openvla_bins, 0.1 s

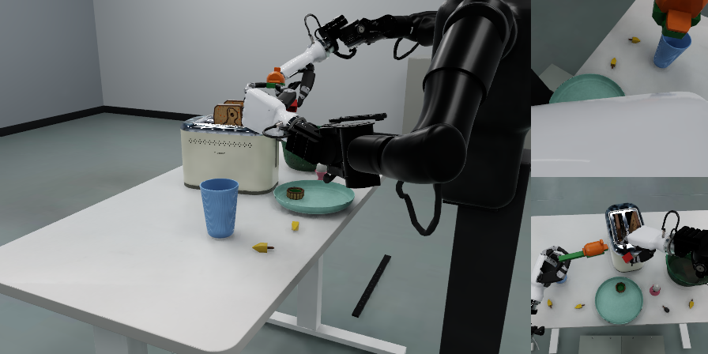R 64 -180 1239, -6 90 -42, -99 -9 -6, 24, tips -45 122 184, -48 168 202, -49 123 148, -68 130 137, -88 137 128. L 12 -194 1053, 19 -75 63, -98 -15 12, 14, tips 36 116 189, 39 168 199, 43 125 148, 65 130 141, 85 134 133. Camera 403, 0 -95 -31

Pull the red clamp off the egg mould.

136 133 144 150 127 124 0 128 128 128 128 128 128 128 128 128 128 128 128 128 128 128 128 129 128 128 128 128 0 128 128 128 128 128 128 128 128 128 128 128 128 128 128 128
